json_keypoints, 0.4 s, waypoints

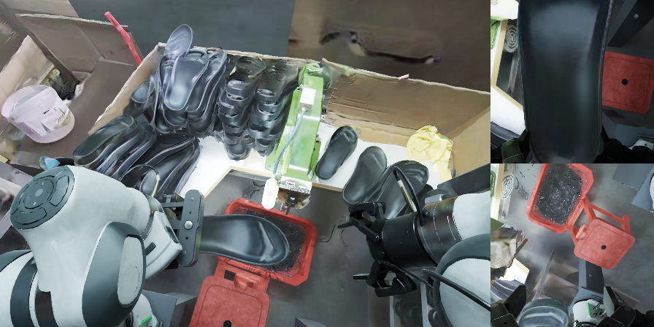R 256 -167 404, -9 35 -93, -94 -34 -4, 89. L 235 168 335, 7 -19 -98, -99 -12 -4, 74. Camera 175 19 923, 40 7 -91, 18 -98 0
{"right": {"points": [266.6, -209.5, 516.3, 307.2, -148.6, 406.6, 204.9, -186.2, 402.1]}, "left": {"points": [227.1, 190.2, 452.7, 188.8, 161.8, 333.1, 281.6, 173.2, 337.2]}}

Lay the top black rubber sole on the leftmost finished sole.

{"right": {"points": [255.9, -138.3, 490.9, 300.9, -72.7, 385.7, 193.3, -90.6, 385.1]}, "left": {"points": [226.4, 81.0, 432.0, 208.4, 55.9, 313.0, 261.0, 63.0, 315.4]}}
